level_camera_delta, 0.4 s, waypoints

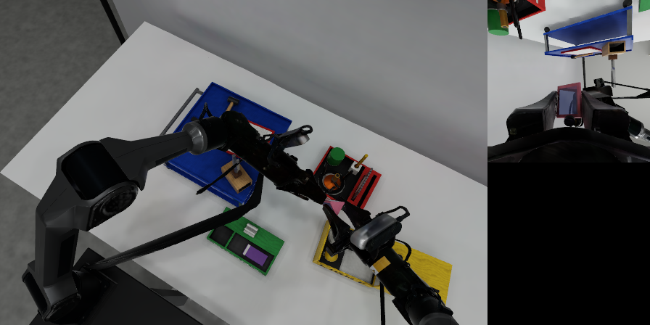R 196 644 175, -50 22 84, -87 -8 -49, 29. L 144 620 194, 77 44 -45, -29 88 37, 50. Camera 835, 0 92 39, 100 0 0

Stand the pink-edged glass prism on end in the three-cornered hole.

R450579537473533481471 L353429536533481522501
